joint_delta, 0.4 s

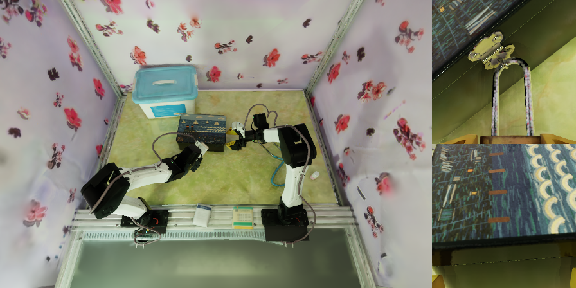R joints 12 117 61 3 -63 -49, 375 -70 61, 7 93 -36, 100 -8 -2, 63. L joints -47 81 35 0 -23 7, 284 93 73, 70 -20 -68, -56 -75 -36, 29. Camera -165 -3 950, 50 -1 -87, -1 -100 0

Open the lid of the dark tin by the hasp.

R519517509514476506501 L541493482563676627490
